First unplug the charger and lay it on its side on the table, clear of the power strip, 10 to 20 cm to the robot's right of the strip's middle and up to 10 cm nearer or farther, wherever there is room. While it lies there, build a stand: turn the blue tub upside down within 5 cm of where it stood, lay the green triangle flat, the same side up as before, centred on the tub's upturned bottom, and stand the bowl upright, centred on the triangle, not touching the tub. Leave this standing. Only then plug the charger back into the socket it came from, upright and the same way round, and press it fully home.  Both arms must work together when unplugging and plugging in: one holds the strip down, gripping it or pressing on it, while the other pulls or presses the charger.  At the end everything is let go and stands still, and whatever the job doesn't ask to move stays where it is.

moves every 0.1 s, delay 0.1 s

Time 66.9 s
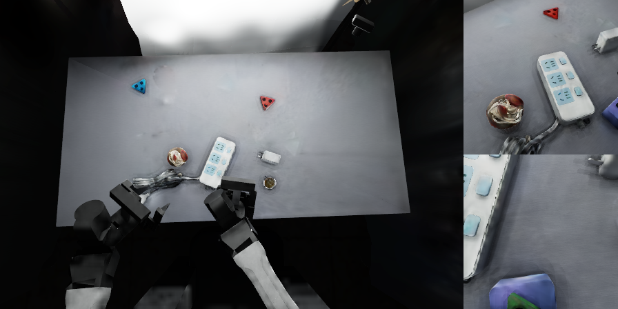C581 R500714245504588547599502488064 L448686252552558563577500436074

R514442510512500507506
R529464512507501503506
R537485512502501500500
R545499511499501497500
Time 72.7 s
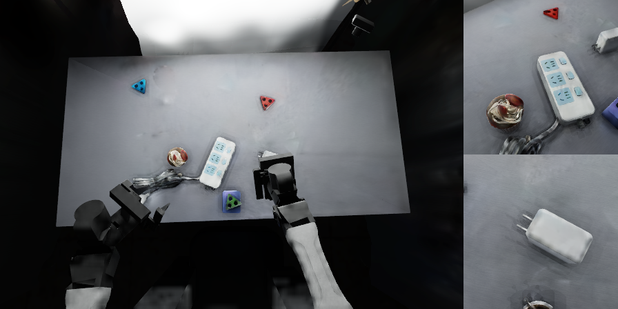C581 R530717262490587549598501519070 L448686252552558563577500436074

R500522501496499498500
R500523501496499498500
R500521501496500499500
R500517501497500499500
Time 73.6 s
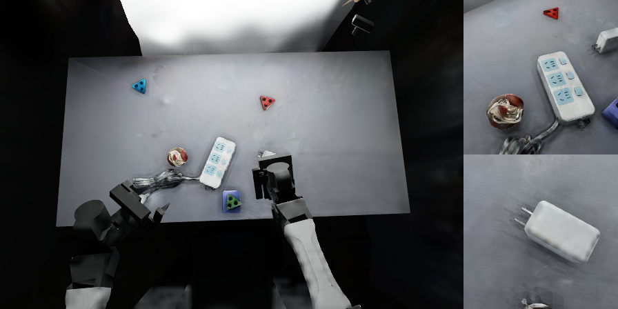C581 R530722261491588546598500519070 L448686252552558563577500436074

R500506502
R499501503
R499498503
hold
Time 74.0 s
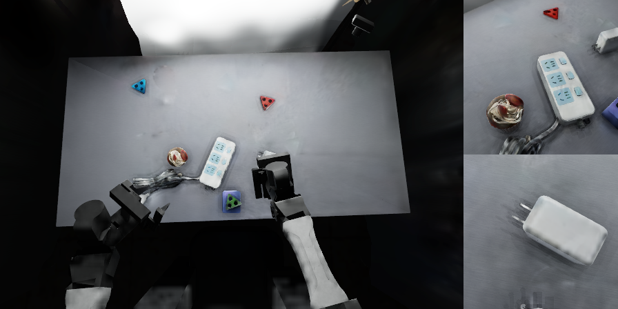C581 R530723262491589545598500519070 L448686252552558563577500436074

hold
R500502499
R500502499
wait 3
R500501499500500500464
R500501499500500500464
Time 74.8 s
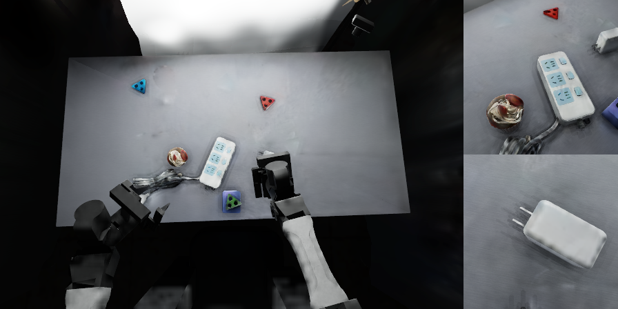C581 R530723262491589545598500519062 L448686252552558563577500436074

R500501498499500500479
R501501497499500500495
R501501498499500500495
R501501498499500500495
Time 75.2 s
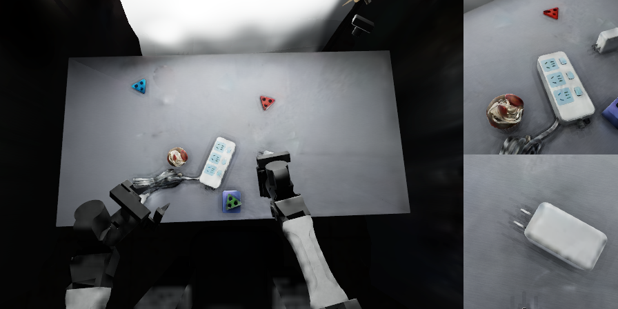C581 R530723262490589546598501519039 L448686252552558563577500436074

R501501498499500499505
R501501498
R501501498
R500501498
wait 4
R500482502504500501500
R499463506508500502500
R486451502510500503500
R473439501513500504500
R463440497512500505500
R457449493510501505500
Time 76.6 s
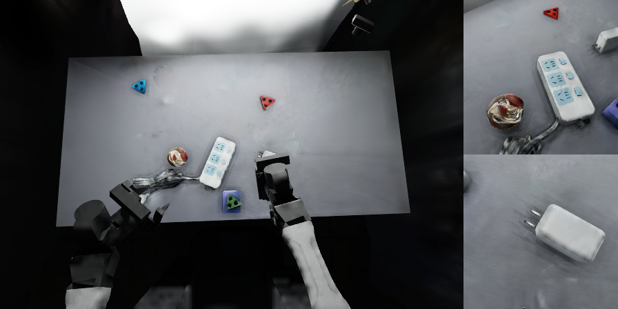C581 R525715260489587548598500522039 L448686252552558563577500436074

R458458492508502505500
R473465497507504504500
R474463496508505505500
R470459494508505505500
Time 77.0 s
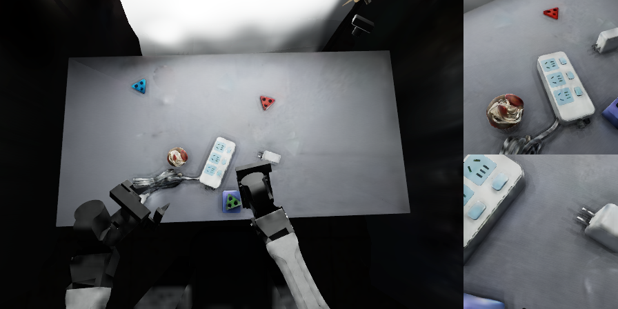C581 R514711254488587547597501523039 L448686252552558563577500436074

R465455491509504506500
R470458495509503506500
R470462493508504506500
R470466490506504505500
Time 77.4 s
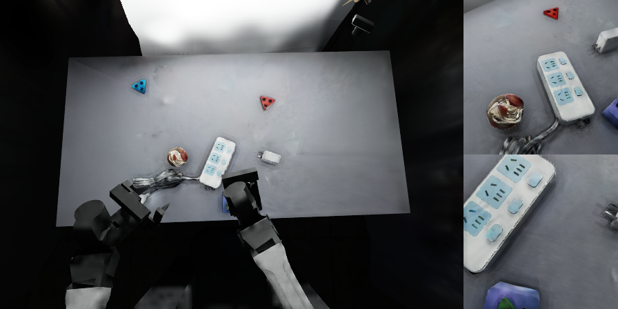C581 R504707249487587548597502524039 L448686252552558563577500436074

R473468491506505505500
R479480496505504504500
R489491503504504503500
R495496505503504502500
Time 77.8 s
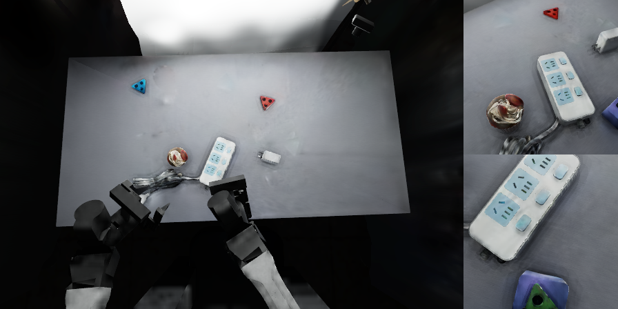C581 R498706245487587547597502523039 L448686252552558563577500436074

R498500506502504501500
R498503506501503501500
R498506506
R497505505500503501500
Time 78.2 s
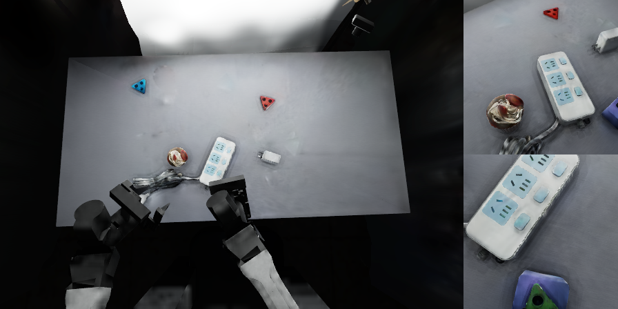C581 R498708244489588546598501522039 L448686252552558563577500436074

R497502505
R497502505
R497501506501502501500
R497500506
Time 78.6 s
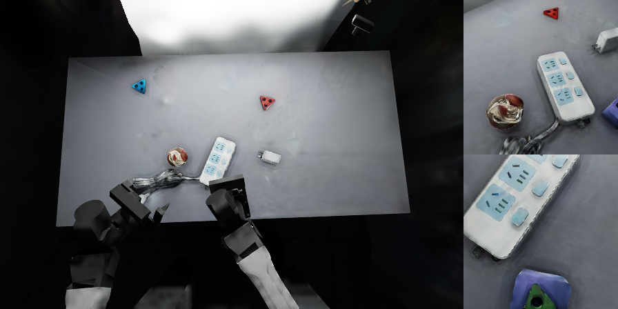C581 R498710244490589545598500522039 L448686252552558563577500436074

R497502506
R497501505501502501500
R497500505
R497499506502502501500
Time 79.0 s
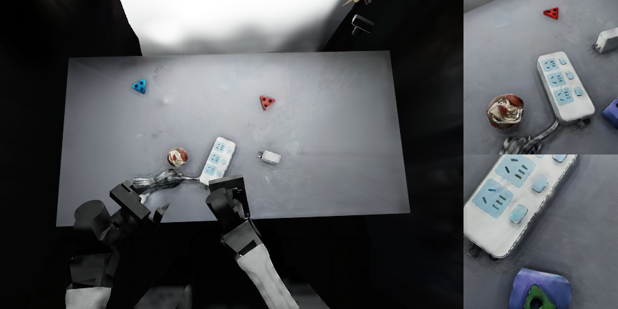C581 R498712244491590543598500522039 L448686252552558563577500436074

R497498506502502502500
R497497506502502502500
R497498506502502502500
R497498506502502502500
R497498506502502502500
R497498505502502502500
R497498505
R499498503
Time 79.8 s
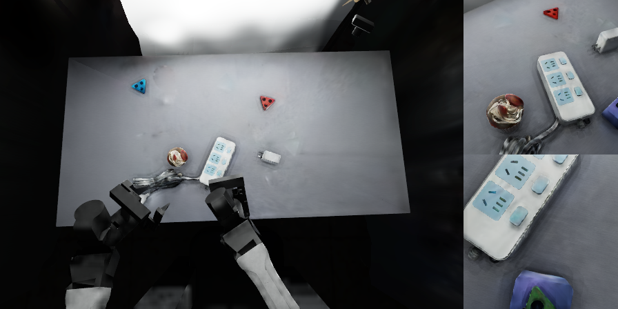C581 R498712245490589544598500521039 L448686252552558563577500436074

R499498503
R500498502
R500498501
R500498501
R500498501
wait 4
R502499501500504500500
R504500502500508499500
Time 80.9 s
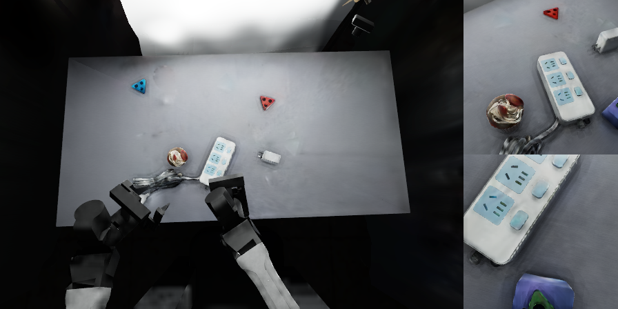C581 R497712246490589545598501519040 L448686252552558563577500436074

R504500502500508499500
R504502499499505499500
R504504497498503499500
R503504496
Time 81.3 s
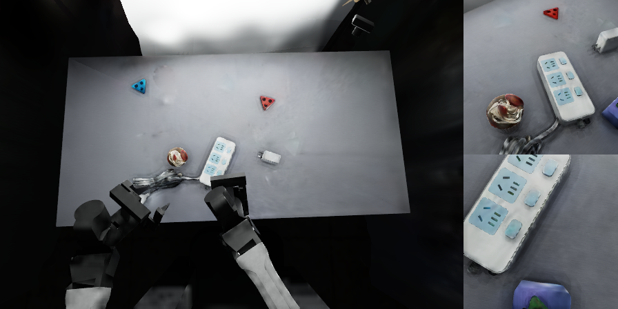C581 R497711247493588547599501513040 L448686252552558563577500436074

R503504496
R503504496
R502504497
R501502499
